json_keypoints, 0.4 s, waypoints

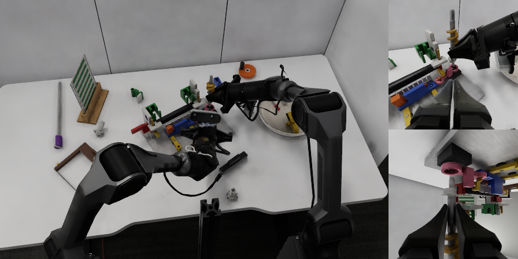R 478 -94 100, 37 78 -50, -91 42 0, 12. L 366 -69 117, 88 -19 -43, -22 -98 -1, 0. Camera -291 43 1039, 57 -6 -82, -10 -99 0
{"right": {"points": [433.9, -188.1, 159.5, 492.5, -100.6, 99.7, 463.7, -87.2, 99.6]}, "left": {"points": [260.1, -45.7, 168.8, 363.8, -78.4, 117.1, 368.1, -58.8, 117.3]}}

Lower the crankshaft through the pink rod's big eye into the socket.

{"right": {"points": [431.4, -183.1, 144.0, 485.2, -93.3, 84.4, 467.1, -84.8, 84.3]}}
